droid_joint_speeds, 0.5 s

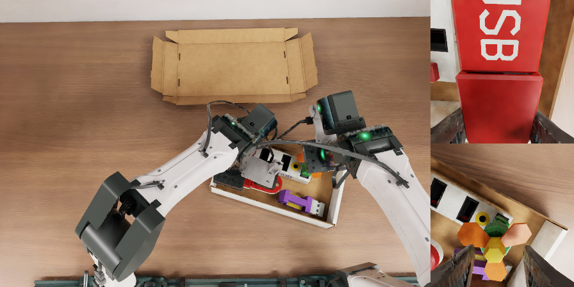R joints 13 80 61 -56 3 4, 283 -194 130, 25 1 -97, 13 -99 2, 43. L joints -43 109 82 -58 1 65, 265 -8 74, 3 -5 -100, -95 32 -4, 52. Camera 33 30 886, 35 1 -94, -1 -100 -1

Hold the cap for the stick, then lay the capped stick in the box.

[-0.01, 0.00, 0.00, 0.00, 0.00, -0.01, 0.56, 0.00, 0.00, 0.00, 0.00, 0.00, 0.00, 0.88]
